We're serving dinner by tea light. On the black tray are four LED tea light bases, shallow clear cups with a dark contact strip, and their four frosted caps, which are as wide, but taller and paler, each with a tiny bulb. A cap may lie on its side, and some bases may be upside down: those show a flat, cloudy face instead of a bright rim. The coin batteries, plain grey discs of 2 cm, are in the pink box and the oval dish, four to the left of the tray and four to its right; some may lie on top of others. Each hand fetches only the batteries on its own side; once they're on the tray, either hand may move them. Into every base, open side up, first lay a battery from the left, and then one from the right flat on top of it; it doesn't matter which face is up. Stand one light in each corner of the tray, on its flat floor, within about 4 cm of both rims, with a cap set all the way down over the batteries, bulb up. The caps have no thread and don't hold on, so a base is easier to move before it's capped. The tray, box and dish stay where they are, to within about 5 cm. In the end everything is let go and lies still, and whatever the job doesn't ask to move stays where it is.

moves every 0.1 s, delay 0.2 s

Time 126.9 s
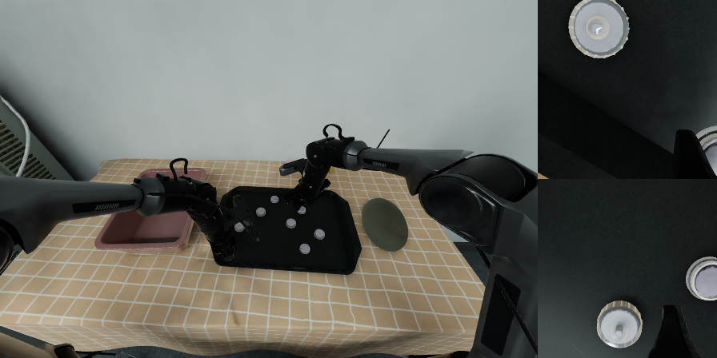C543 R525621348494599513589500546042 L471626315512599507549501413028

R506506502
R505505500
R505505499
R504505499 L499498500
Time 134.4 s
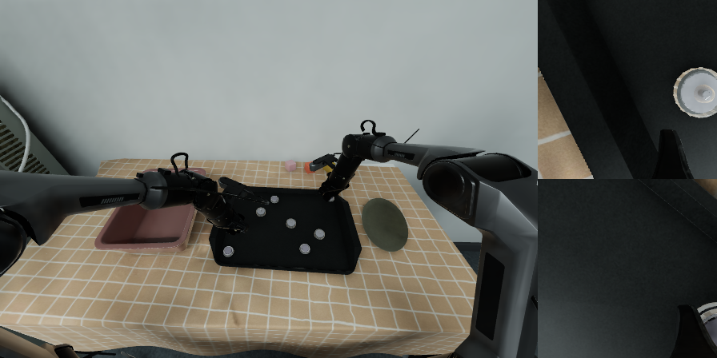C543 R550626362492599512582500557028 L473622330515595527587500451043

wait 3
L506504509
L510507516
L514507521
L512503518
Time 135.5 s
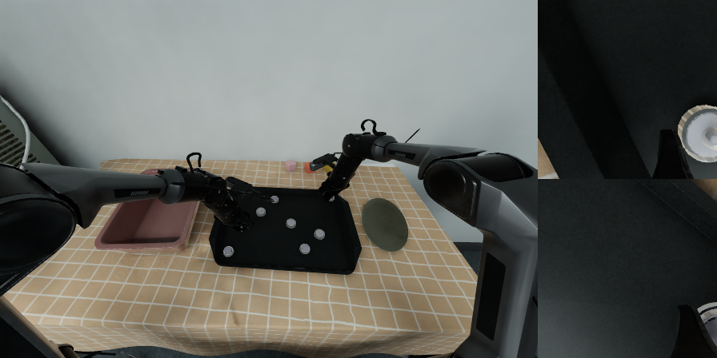C543 R550626362492599512582500557028 L476627335515595526587500451043

L500509499
L500508498
L500508499499500500500
L501507499
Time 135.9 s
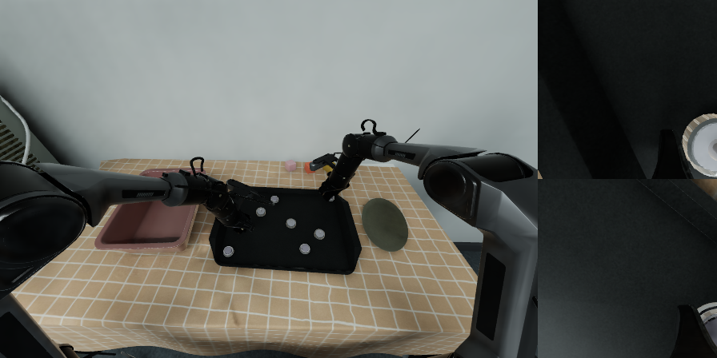C543 R550626362492599512582500557028 L475630335515595527587500451043

L501505500
hold
hold
hold
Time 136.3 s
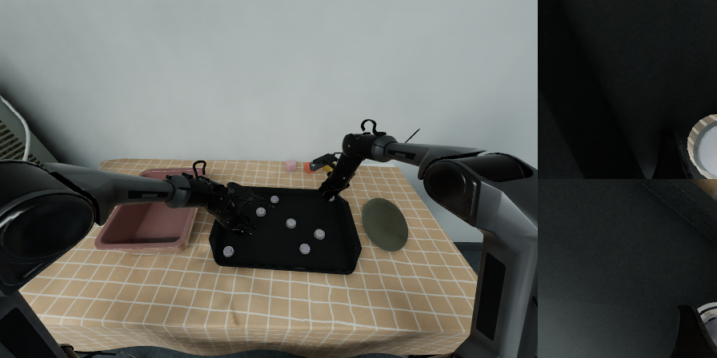C543 R550626362492599512582500557028 L475632335514595526587500451043

R498507501500499499490 L501499500500500500481
R497514501 L501499500500500500481
R497517501 L501491500500500499489
R498519499 L501482501501500499495
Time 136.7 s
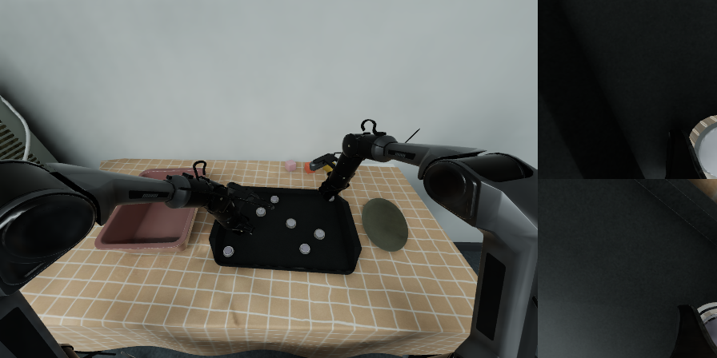C543 R549626363492599513582499557028 L475632335515595526587500451030

R499517498 L501483501501500499495
R500514499 L501487502501499499495
R500511499 L502491502501499500505
R500509499 L501493502
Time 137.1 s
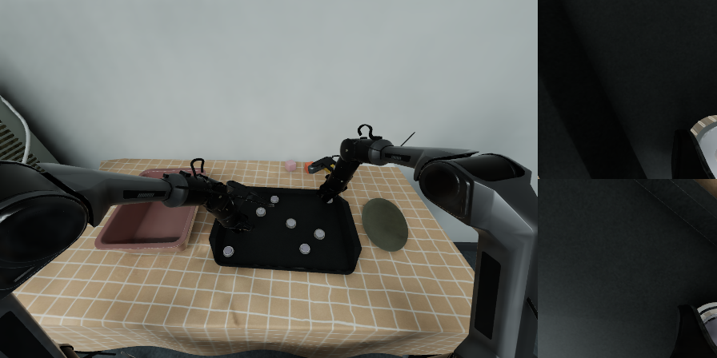C543 R549630363492599513582499557028 L475630335515595527587500451029

R500508498499499499514 L501487499499496499500
R500507498499499499510 L500480497498494498500
R500497498499499499506 L498478491496491498500
R499487499 L497479487495489498500
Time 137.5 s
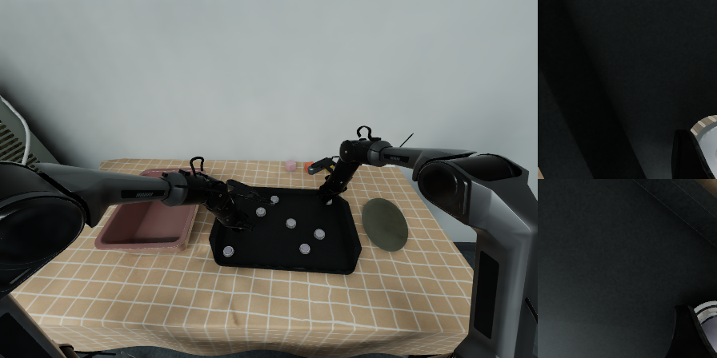C543 R549631363492599513582499557038 L475627334515595526588499453029

R494479495501500500500 L497484483493488498500
R488472491502501501500 L498487482492488499500
R480475484 L498490482491488500500
R476482477 L498491482491487500500
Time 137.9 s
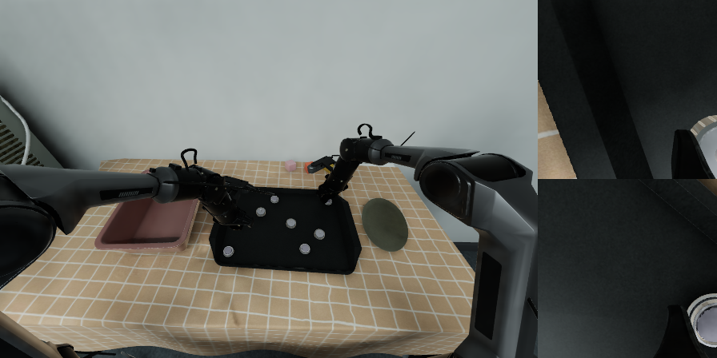C543 R547626362492599514581499558038 L474622330513597522593496464029

R474490473 L498491482491487500500
R474493472 L498491482491488500500
R474495474499501499506 L498491482491488501500
R473495475499502499506 L498491482491488502500
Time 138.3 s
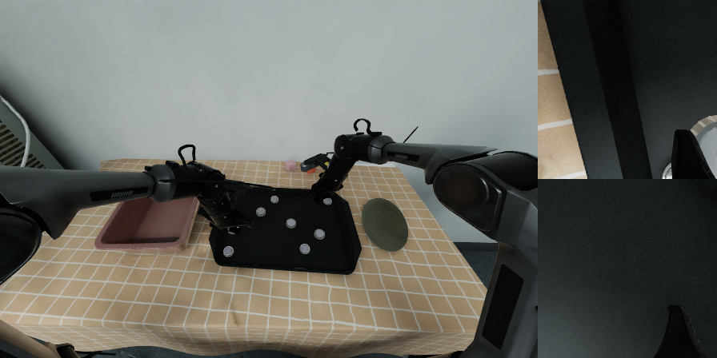C543 R539622354491599514582500558038 L473621324509599514597494477029

R473495476 L497492481492488502500
R473495476 L497492480492488502500
R475496477500500499500 L497492481492489502500
R477496479 L497493482492490503500
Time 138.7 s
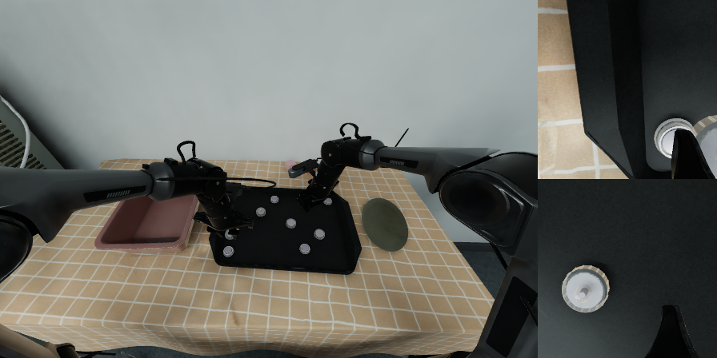C543 R529620345491599512582500557043 L472619319506600506599495489029

R485497486 L499494487495493502500
R488498488 L499494489496494501500
R489498490501499499500 L499494490496495501500
R491498492 L499495491496496501500
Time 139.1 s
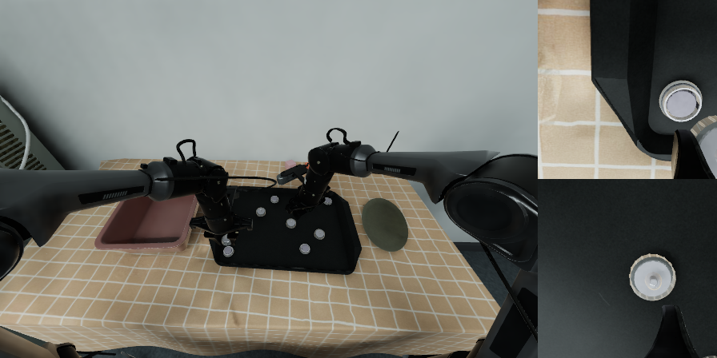C543 R522620339491599512582500557043 L471618315503600500600497498029

R492498493 L499497490496496502500
R493499493 L499497490497497501500
R494499494501499499500 L499498491497497501500
R496501497 L498500494498498501500
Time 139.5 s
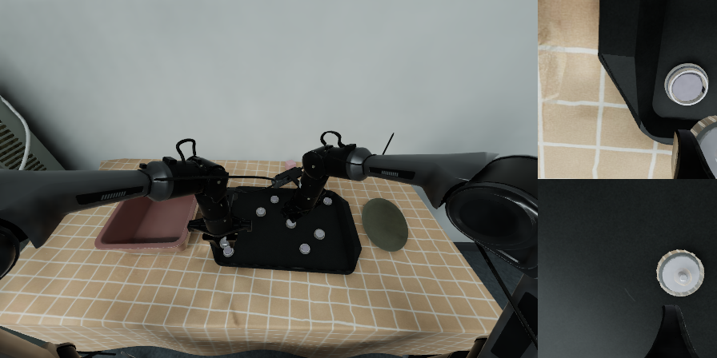C543 R519620336491599512581500558043 L471617312501600497600499502029

R499503499 L497503497498498501500
R501505501 L496505499
R502506501500500499500 L496507501
R502505501 L495507501
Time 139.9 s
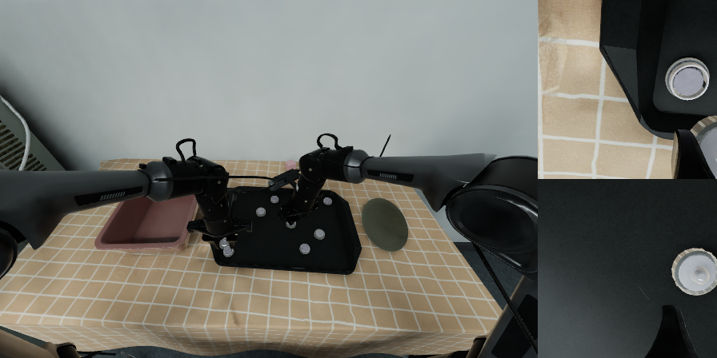C543 R518620335491599512581500559043 L471617312501600496600499503029

R502504500 L496506500
R502504500 L497505499
R502504500 L498504499
R502504501 L498504499
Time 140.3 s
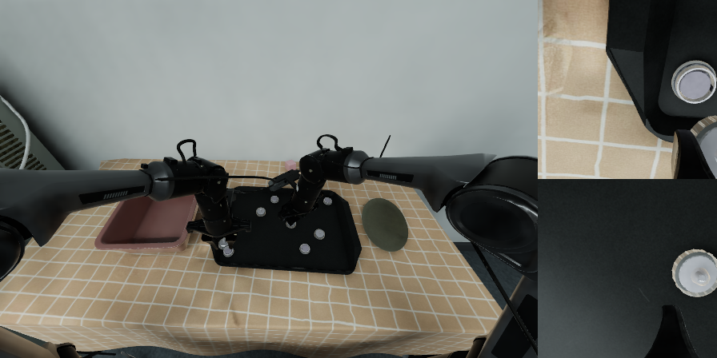C543 R518620335491599512581500559043 L470618312500600495600500504029

R502504501 L498503499
R502503501 L499503499
R501502501 L499503499
L499502499
hold
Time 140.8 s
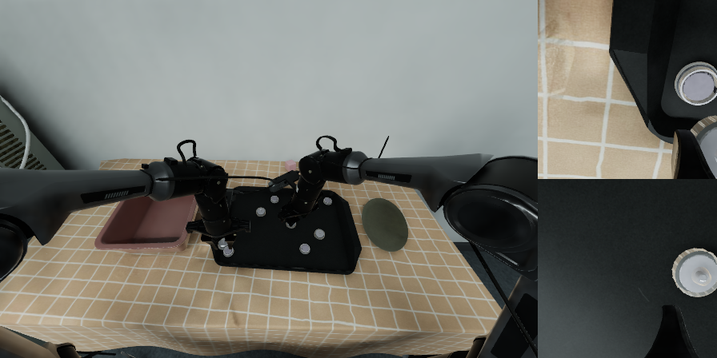C543 R518621335492599512581500559043 L469619312500600495600500504029

hold
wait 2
R494506506
R490512511501501500500
R487514514
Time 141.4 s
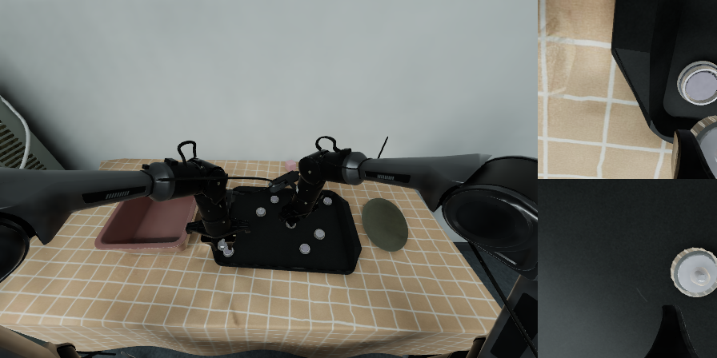C543 R518622335492599511581500559043 L469619312500600495600500504029

R491514509
R494512504
R497511501
R499510499
